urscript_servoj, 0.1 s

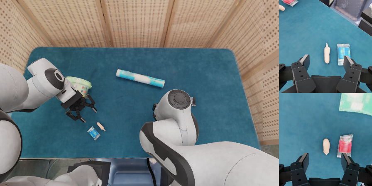R joints 21 -13 7 -167 13 153 40, 302 -88 114, -2 7 -100, -93 -36 0, 57. L joints -5 7 21 -146 -27 114 121, 307 258 101, -42 -51 -75, -77 64 0, 61. Camera 154 1 856, 37 2 -93, 8 -100 2
servoj([0.3719, -0.2291, 0.1182, -2.9064, 0.2220, 2.6781, 0.7061]) # right
rq_move(85) # right
servoj([-0.0955, 0.1271, 0.3714, -2.5421, -0.4640, 1.9826, 2.1067]) # left
rq_move(73) # left

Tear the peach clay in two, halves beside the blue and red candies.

servoj([0.3704, -0.2468, 0.1184, -2.9076, 0.2186, 2.6601, 0.7092]) # right
rq_move(70) # right
servoj([-0.0968, 0.1189, 0.3741, -2.5443, -0.4563, 1.9806, 2.0959]) # left
rq_move(68) # left
